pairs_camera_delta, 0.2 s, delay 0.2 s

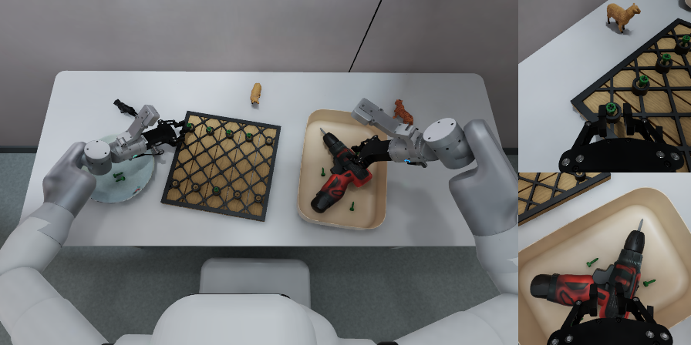R 250 -51 797, -42 0 91, 58 -77 27, 21. L -234 -139 939, 71 -41 57, 62 75 -24, 20. Camera 909, 1 -32 -95

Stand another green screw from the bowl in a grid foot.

R: grip=-1 | L: position x=-73 y=+46 z=-32 rotation rx=-12.1 ry=-19.9 rz=+15.9 grip=-1
